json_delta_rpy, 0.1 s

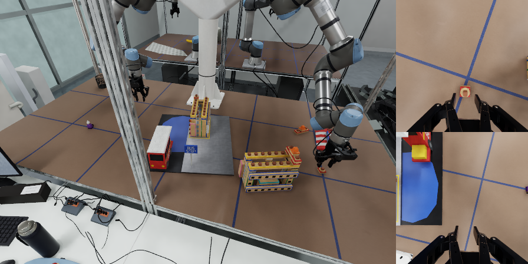R 397 -354 154, 0 0 -100, 19 -98 0, 45. L 566 785 45, 0 0 -100, 28 -96 0, 54. Camera 1442 365 842, -75 -23 -62, -29 96 0

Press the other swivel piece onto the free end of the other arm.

{"left": {"position": {"x": 0.1, "y": 0.2, "z": -3.3}, "grip": 0.61}}
